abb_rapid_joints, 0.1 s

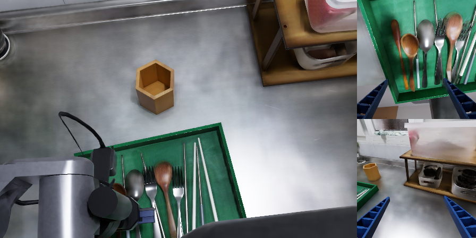R joints 22 -11 -61 -110 73 -81 15, 246 -409 204, 90 37 -25, 38 -93 -1, 101. L joints -56 63 -69 -142 62 84 0, 196 141 99, 3 -5 -100, -2 -100 5, 101. Camera 140 28 841, 31 -4 -95, -12 -99 0
T_ROB_R: MoveAbsJ [22.4,-11.5,-61.4,-110.1,73.2,-81.4,15.2], vmax, fine, tool0;
T_ROB_R: g_MoveTo 101.0;
T_ROB_L: MoveAbsJ [-56.3,62.7,-68.7,-142.5,62.5,83.5,-0.5], vmax, fine, tool0;
T_ROB_L: g_MoveTo 101.0;

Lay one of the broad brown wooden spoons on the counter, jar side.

T_ROB_L: MoveAbsJ [-58.4,61.8,-70.2,-142.4,64.7,86.1,0.1], vmax, fine, tool0;
